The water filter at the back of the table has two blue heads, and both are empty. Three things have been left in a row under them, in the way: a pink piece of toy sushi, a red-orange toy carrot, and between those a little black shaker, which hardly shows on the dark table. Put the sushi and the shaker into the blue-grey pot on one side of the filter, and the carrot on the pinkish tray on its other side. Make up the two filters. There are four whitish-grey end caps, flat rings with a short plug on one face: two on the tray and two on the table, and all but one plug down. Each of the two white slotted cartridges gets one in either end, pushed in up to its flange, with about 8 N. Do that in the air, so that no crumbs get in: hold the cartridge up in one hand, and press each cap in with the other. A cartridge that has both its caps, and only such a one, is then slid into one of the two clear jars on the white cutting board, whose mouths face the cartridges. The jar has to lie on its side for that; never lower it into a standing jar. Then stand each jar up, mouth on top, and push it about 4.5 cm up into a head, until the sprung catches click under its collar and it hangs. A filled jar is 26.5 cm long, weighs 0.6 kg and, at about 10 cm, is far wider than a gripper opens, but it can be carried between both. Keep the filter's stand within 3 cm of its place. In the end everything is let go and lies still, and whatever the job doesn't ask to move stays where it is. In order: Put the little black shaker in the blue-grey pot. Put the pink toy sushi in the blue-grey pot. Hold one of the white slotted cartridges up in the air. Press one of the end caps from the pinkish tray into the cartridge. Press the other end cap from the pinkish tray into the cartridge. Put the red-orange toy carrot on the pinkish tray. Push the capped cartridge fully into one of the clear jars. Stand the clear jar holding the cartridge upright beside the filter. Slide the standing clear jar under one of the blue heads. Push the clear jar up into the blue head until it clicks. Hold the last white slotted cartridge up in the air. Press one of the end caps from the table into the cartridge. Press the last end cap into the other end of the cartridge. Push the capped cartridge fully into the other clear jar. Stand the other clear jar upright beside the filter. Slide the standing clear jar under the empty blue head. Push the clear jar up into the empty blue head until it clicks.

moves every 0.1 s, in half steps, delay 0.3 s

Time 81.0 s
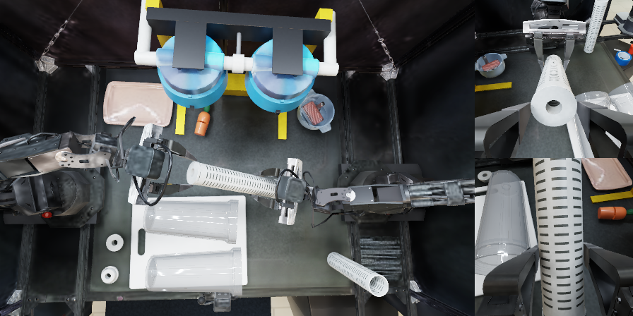C581 R514662256417554516517498598048 L480636261582556487516499599050

R492482498 L507508493
R492482498 L507508493
R492482498 L507508493
R492482498 L507508493
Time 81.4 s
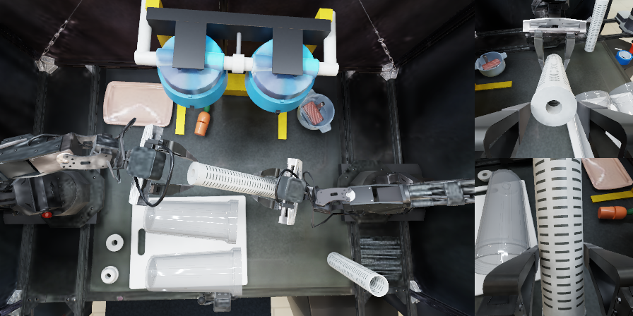C581 R514662256417554516517498598048 L480636261582556487516499599051

R492482498 L507508493
R492482498 L507508493
R492482498 L507508493
R492482498 L507508493
R493484500 L507508493
R493484500 L507508493
R493484500 L507508493
R493484500 L507508493
R493482500 L507508493
R493484500 L508508494
R493484500 L508508494
R493484500 L505510494
R493484500 L508508494
R492482498501498504490 L507508495
R492480498503498505490 L508510494
R490478500503496505490 L507510493499504503490
R489476498505496507490 L507512493
R489476498503496508490 L508512490
R488476496503496508490 L507514493
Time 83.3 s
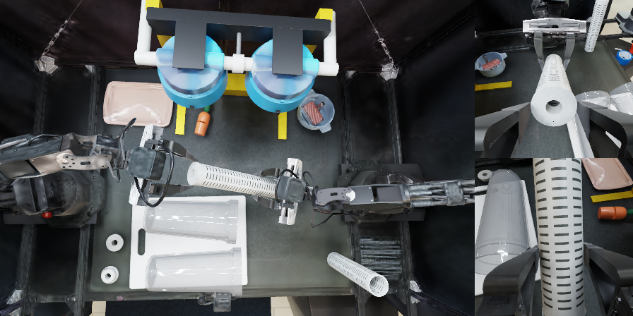C581 R514662256417554516517497599048 L480636261582556487516499599051

R489478495502496506490 L508514490
R491478497502496506490 L508516490
R492480496 L507514493
R492484496501498504490 L507514493
